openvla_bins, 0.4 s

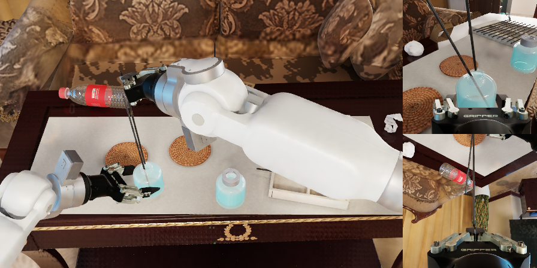R -150 -108 876, -56 -22 80, -77 47 -42, 2. L -123 108 1078, 72 -3 70, 58 58 -57, 68. Camera 886, -2 -69 -72

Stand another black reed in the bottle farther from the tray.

129 135 134 128 129 128 0 128 128 128 128 128 128 143
